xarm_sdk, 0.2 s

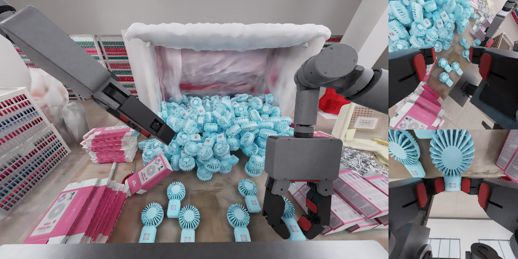R 268 -297 82, -49 1 -87, -1 -100 -1, 22. L 440 106 320, 13 -58 -80, -71 -62 34, 106. Base. Head 0 35. Camera 129 -2 556, 81 -1 -58, -1 -100 0
right.set_servo_cartesian([268.0, -296.6, 82.0, -179.4, 29.5, -0.5])
right.set_gripper_position(179)
left.set_servo_cartesian([439.7, 105.8, 320.4, 157.3, -29.7, -36.8])
left.set_gripper_position(850)
base.move(0.0, 0.0, 0.0)
head.move(0.0, 35.0)

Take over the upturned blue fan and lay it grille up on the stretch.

right.set_servo_cartesian([268.4, -296.1, 73.3, -178.9, 29.7, -0.2])
right.set_gripper_position(106)
left.set_servo_cartesian([439.9, 106.1, 320.2, 157.3, -29.7, -36.9])
head.move(0.0, 34.9)
